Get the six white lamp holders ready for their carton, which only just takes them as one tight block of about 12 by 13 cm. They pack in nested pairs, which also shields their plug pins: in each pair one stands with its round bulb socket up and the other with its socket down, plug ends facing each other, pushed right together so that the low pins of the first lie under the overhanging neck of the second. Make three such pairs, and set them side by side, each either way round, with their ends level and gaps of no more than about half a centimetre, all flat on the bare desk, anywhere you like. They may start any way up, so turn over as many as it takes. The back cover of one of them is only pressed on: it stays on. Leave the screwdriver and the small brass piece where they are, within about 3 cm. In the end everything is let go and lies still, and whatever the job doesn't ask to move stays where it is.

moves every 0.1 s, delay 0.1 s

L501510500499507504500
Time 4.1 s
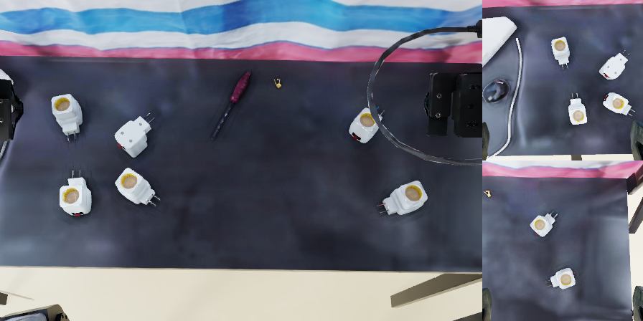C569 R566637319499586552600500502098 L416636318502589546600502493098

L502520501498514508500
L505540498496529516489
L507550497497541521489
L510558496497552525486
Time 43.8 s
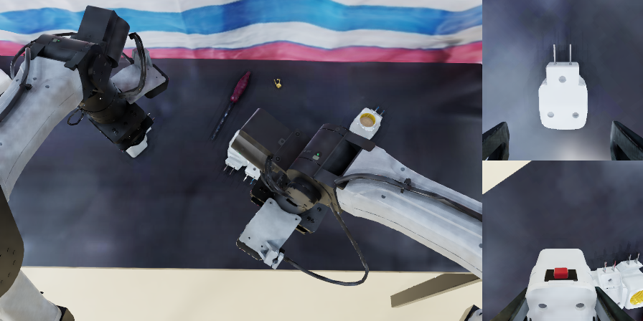C569 R512687300484598507415482549042 L447690338503600509570504429070

hold
hold
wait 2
R491499505501500501490 L500504500499500501500
R481498510501499502490 L500507500498500501500
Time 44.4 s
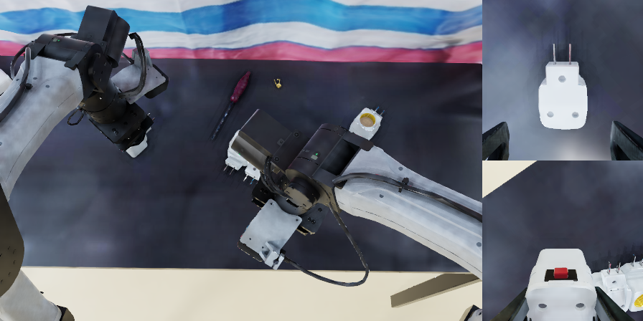C569 R512688300485599506415483549042 L447690338503600509570504429070

R478501512501499501490 L500510500497499501500
R480504510 L499511500496499501500
R488516504498499497490 L500510500497499501500
R491526503496499494490 L499510500497499501500
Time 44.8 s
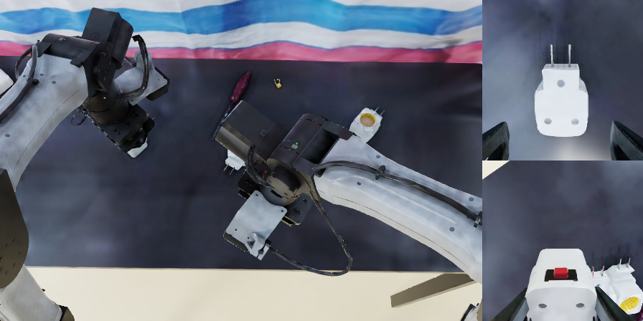C569 R507690304485599506414485549042 L447694339502600505571502429070

R493531503495499493490 L499510500497500501500
R494532502495499493490 L499511500497500501500
R496524501496499495490 L500510500497500501500
R495517502498499497490 L500510500497500501500
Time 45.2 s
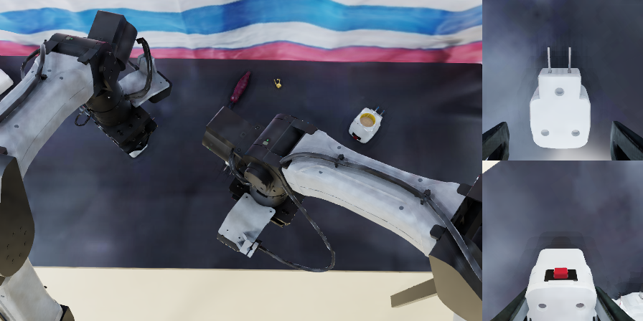C569 R506701304495600498413496549042 L447698339501600501571500429070

R496509504 L500509501
R497505506500499500490 L499508501498500501500
R499502507 L499508500498500501500
R500501508 L499508501498500501500
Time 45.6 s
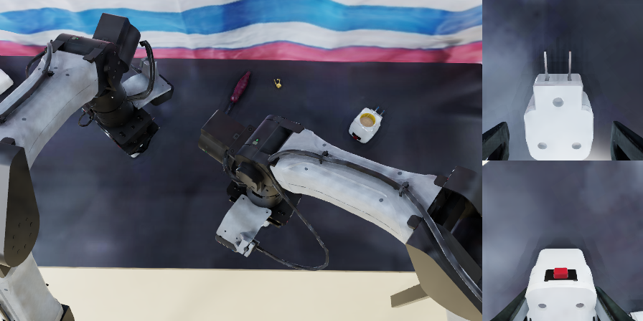C569 R506703305496600497412498548042 L447700339500600498571499429070

R500501506 L499506500
R500501506 L500503501
R500501505
R500501504
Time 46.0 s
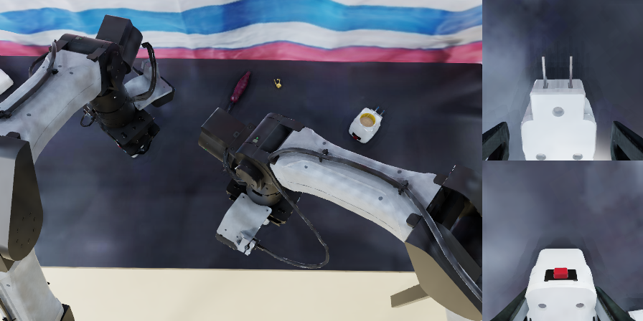C569 R506703305496600497412498548042 L447701339500600497571498429070

R500501504
R500501502
hold
hold
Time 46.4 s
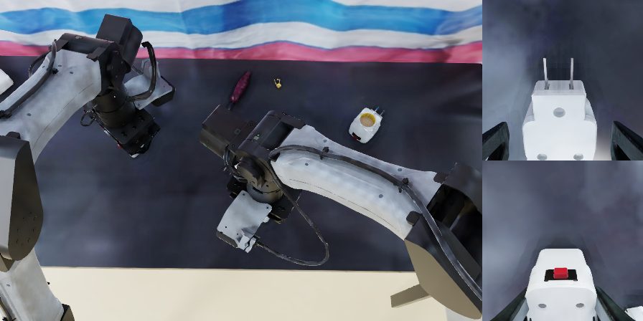C569 R506703306496600498412498548042 L447702339500600497571498429070

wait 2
R500501500500501499515 L500500500500500500460
R500501500500500499515 L500500500500500500460
R500501500500501499514 L500500500500500500460
L500500500500500500460
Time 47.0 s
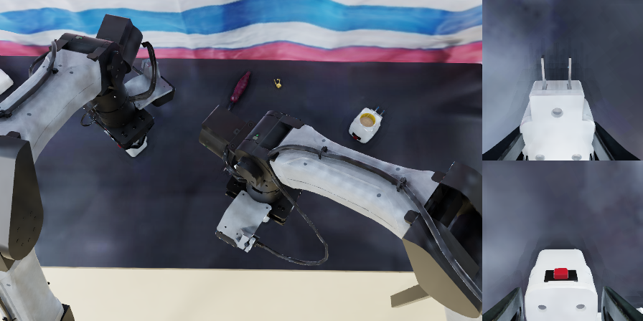C569 R506704306497600497412498548056 L447702339500600497571498429041

R500498500 L499500500500500500460
R500497500 L499500500500500500460
R500489499502500502500 L499489499503500499490
R500481499503500504500 L500478499507500498490
R502468500505502508500 L501461497512500497490
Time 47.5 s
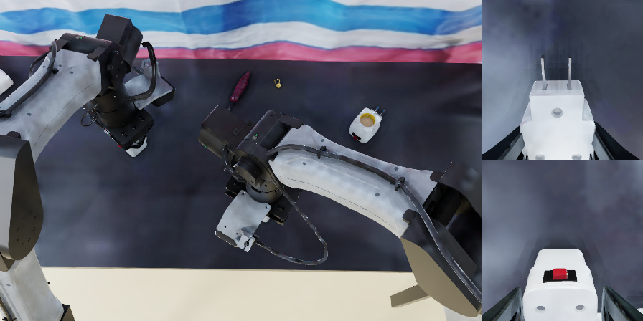C569 R506704307497600498412498548056 L447701339500600497571498429041

R504455501507504511500 L502446495516500496490
R515460509506515510500 L513449489515498495490
R525473516503526507500 L524463483510496495490
R541491528498542503500 L541484472503494495490
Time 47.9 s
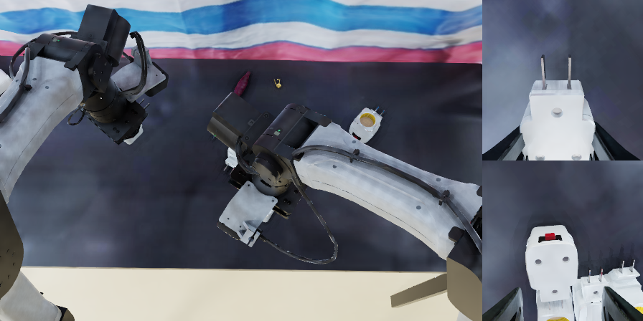C569 R508692310487599507419485556056 L449687337504599513572506431041

R550500536495554502500 L551495467499491495490
R558501542495565503500 L558496462498488494490
R562500543495571504500 L562493461498485493490
R563500542495574504500 L558491463498484493490
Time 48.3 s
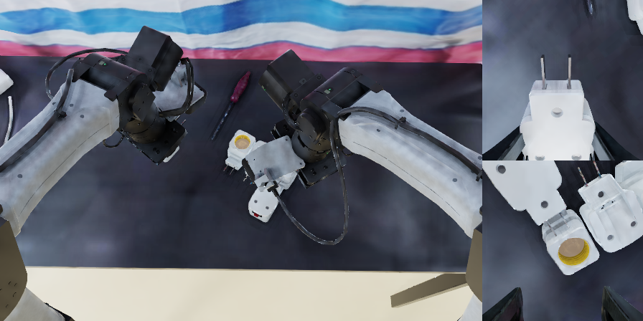C569 R526692325489599510466487593056 L469688326507599510575502433041

R561500543496575504500 L552491466498484493490
R554500541496570504506 L537491476498486494490
R547501540497565505506 L527491484499488495490
R534502529497551504507 L515492493500491496490
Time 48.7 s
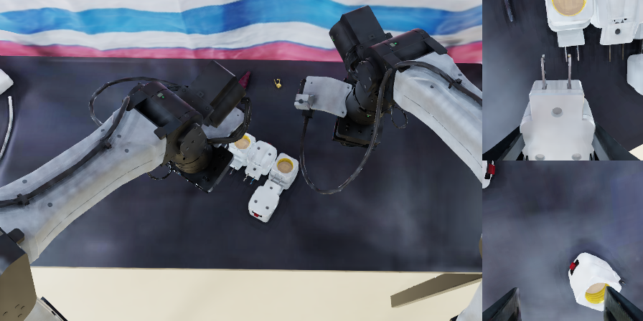C569 R545692340494599513537490592061 L483687317510599509581497441041

R524501519498539503505 L507494497500494497490
R510500509499523502500 L503496499500496498490
R503500503499513501500 L502496499
R499500500499506501500 L502496499
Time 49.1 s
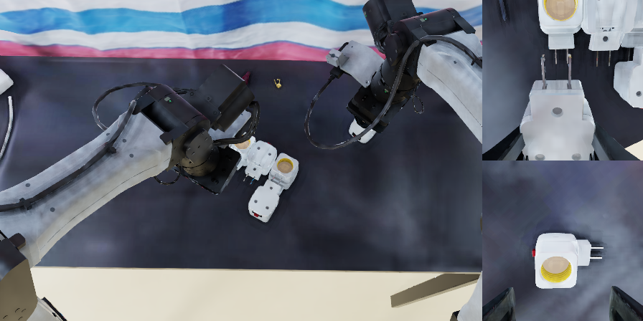C569 R552692345496599513564493576066 L484686316511599509584496446041

R498500500500503501500 L502496499
L502496499
R498500500 L502496499
L501496499
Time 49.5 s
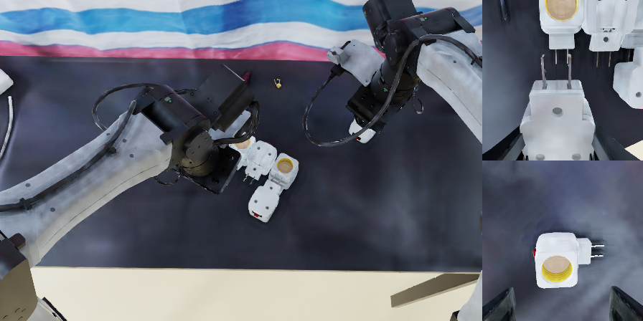C569 R552692345496599513566493575066 L484686316511599509584496447041

L501496500
L500496500
L500496500
L500497500
L500497500
L500497500
L500497500
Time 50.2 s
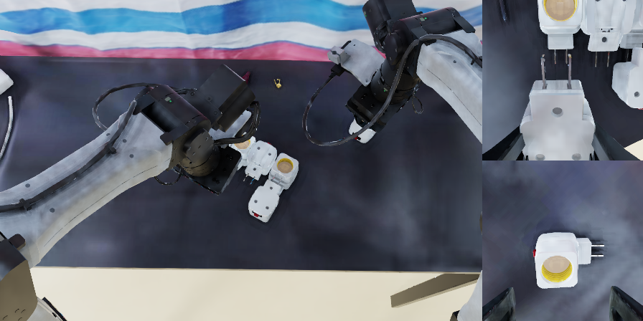C569 R552692345496599513566493575066 L484686316511599510584496446041

hold
hold
hold
hold
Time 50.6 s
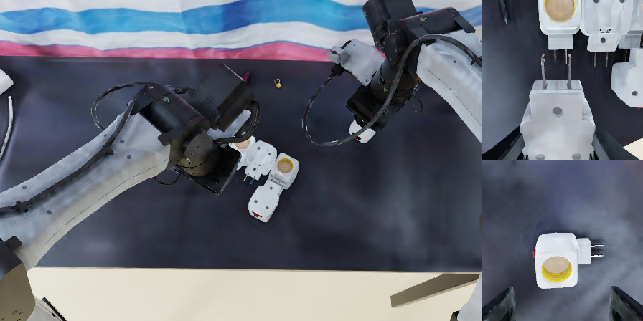C569 R552693345496599513566493575066 L484685316512599510584495446041

R500506499498500499500 L501512501498500501490
R499510499497500499500 L503523503496500503490
R499515499496500499500 L503535503493500504490
R499519499495500498500 L503547504491500506490
R499521499494501498500 L502544503491500506490
R499520500494501498500 L501536502493500505490
R499518500495500498500 L501525504496500503490
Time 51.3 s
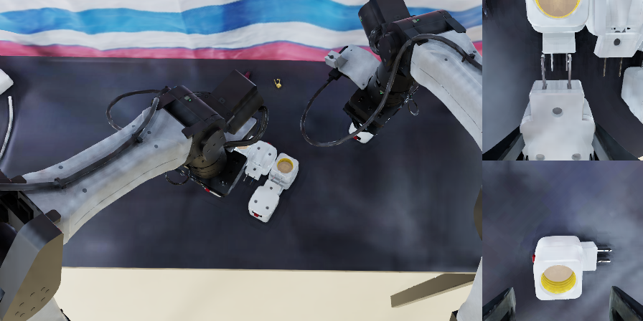C569 R552698345497600508567496575066 L485696317506600502585496447041

R499515501496500499500 L502519506497500502490
R498512502497500499500 L503516508
R498512503497500499500 L504515509
R498509503 L502514506
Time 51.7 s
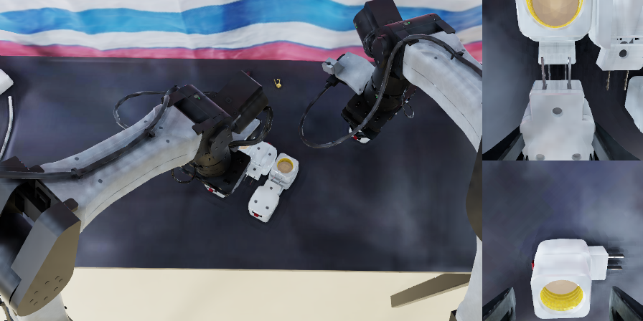C569 R552703344499600503567498575066 L487698318505600502585496447041

R498505504 L499513503498500502490
R497500504 L497513501498500502490
R497498505 L497512501498500502490
R497498505 L497512501498500502490
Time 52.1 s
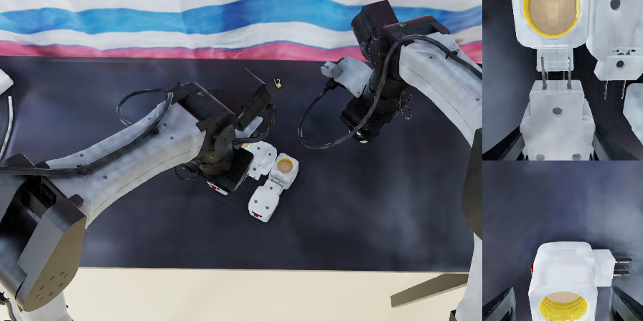C569 R552704344499600502567499575066 L488698319506600502585496447041

R498499503 L497512501498500502490
L497511501498500502490
R500502498 L497509500
R500501498 L497505500
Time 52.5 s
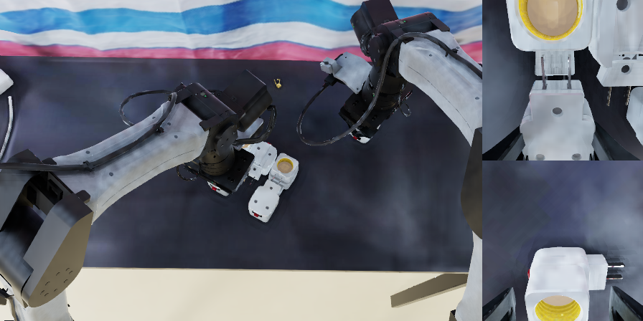C569 R552704345499600503567499575066 L487701319504600500584496447041

L498502499
L498501499
L498501499
L498501499
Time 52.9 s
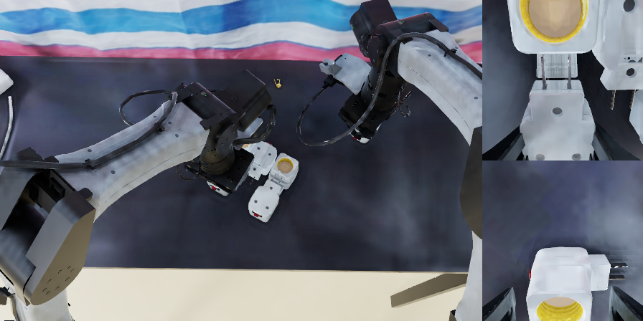C569 R552704345499600502567499575066 L487701320504600500584496447041

L498501498
L499501498
L499502498
L499501498
L499501498
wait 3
R500500501500500500460 L500500500500500500517
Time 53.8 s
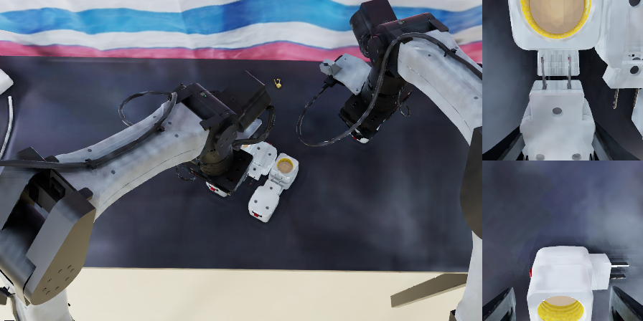C569 R552704345499600502567499575066 L487701319504600500585497447041

R500500501500500500460 L500500500500500500517
R500500500500500500460 L500500500500500500516
R500502499500500500464
R500502499500500500464
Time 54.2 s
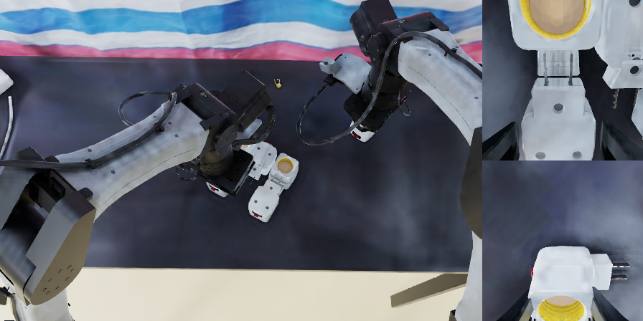C569 R551703345499600502567499575036 L487701319504600500585497447057

R500502499500500500464
hold
R501489499503500501490 L500489500502500498500
R501475498507500502490 L500479500504500496500
R501455498512500504490 L499462500509500493500
R500434498518500506490 L499445501513500489500
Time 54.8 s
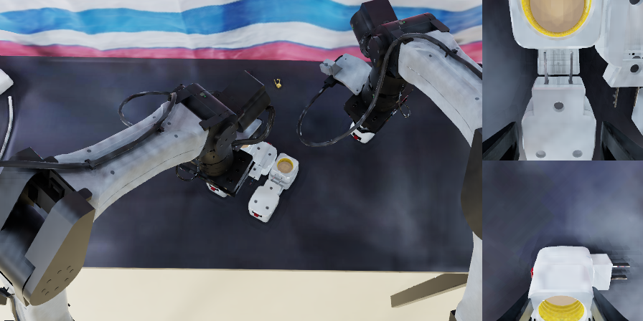C569 R552702344498600504567498575036 L487700319505600501584496447057

R489435493517499506490 L486448508511499492500
R478448484513497506490 L474461514506497496500
R462472470505495504490 L452481524499495503500
R454489459499493503490 L439489532495495506500
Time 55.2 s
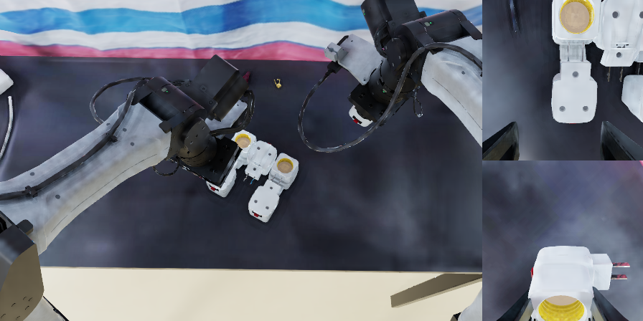C569 R545684341492598519564490576036 L479688322510599509587496450057

R445493452497493503490 L432489539493495507500
R440490449497493504490 L429492541491496507500
R437486448498494505490 L432495537490498506500
R437484448498495505490 L435496534490499505500
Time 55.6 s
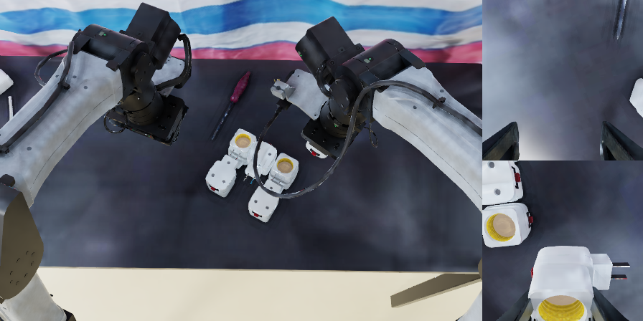C569 R524686325489599512553495584037 L456686338504600502592498461057

R437487451498497505490 L452495525492501503500
R435490454499498505490 L466495518495502502500
R438500460499501504490 L484495507497504501500
R443510463499503503490 L495495502498504500500
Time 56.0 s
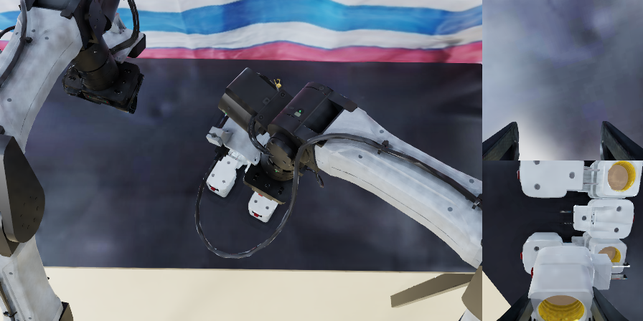C569 R502684307485598509545498589037 L442686347502600497593497464057

R458511474500505502490 L500496501499503500500
R469505485501505503490 L501497501
R481497498502505504490 L501497502
R488493506503504504490 L501497502
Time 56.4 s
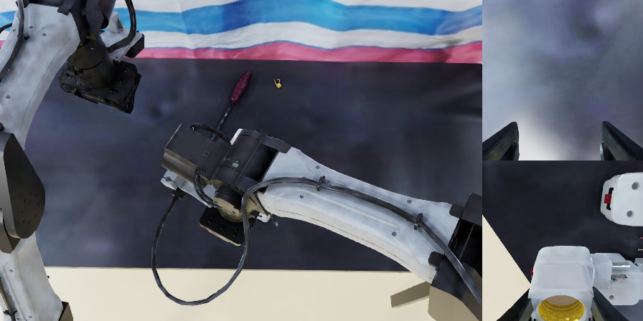C569 R492690297487599506546501589037 L442685347502600496592497462057

R493492509503503503490 L501497503
R494493508503502503490 L500497503
R495494508503502503490 L500498501
R496494508503502502490
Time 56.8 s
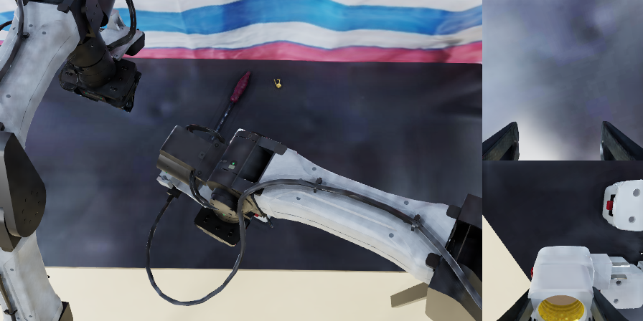C569 R491689297486599506547501588037 L442685347502600496592497461057

R496494507502501502490
R497495506
R500499504
R502501503
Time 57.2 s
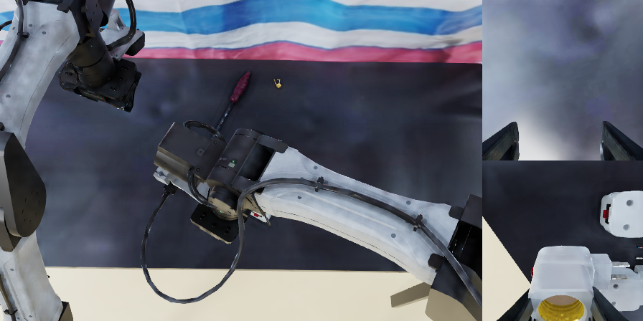C569 R490687298484598508548501588037 L442685347502600496592497461057

R502502502
R501502501
hold
hold
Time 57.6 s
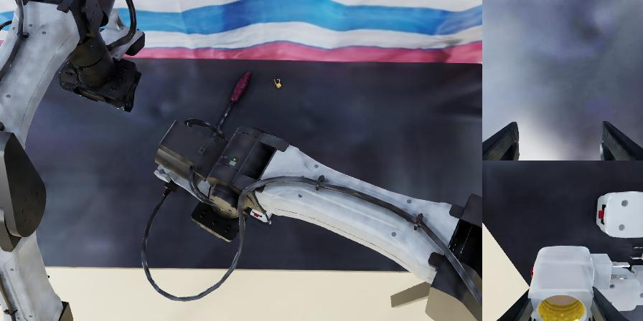C569 R490687299484598508548500587037 L442685347502600496592497461057

hold
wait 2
R500511501499500498490
R500522502498500495490
R499533503496500492490
